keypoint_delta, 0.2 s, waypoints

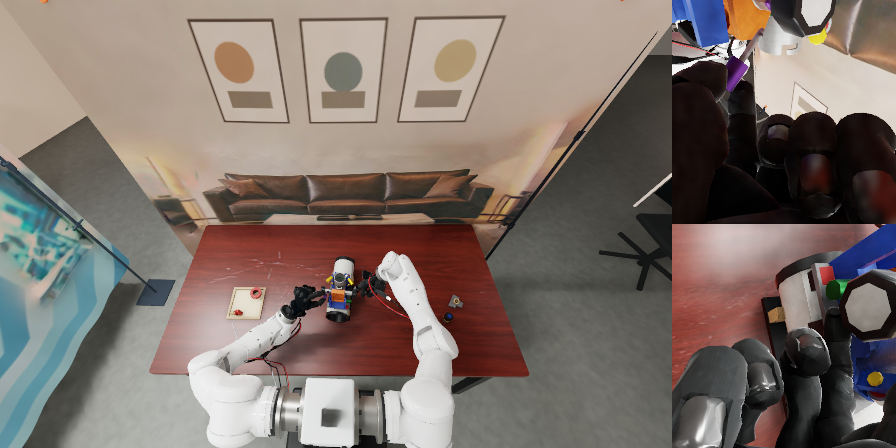R 60 1110 521, -84 2 -54, 0 -100 -5, 32, tips -56 -130 168, -27 -169 162, -30 -151 102, -14 -149 95, -2 -130 70. L -61 1062 490, 99 14 7, 6 -76 65, 8, tips -15 145 196, -5 152 183, -1 133 118, 2 131 100, 14 126 83. Camera 1282, -1 77 63, 100 2 0

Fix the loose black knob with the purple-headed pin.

R500500500500493500500507500t500499500i500500500l500500500 L506506501499501496500491504t500500500i500500500r500500500l500500500
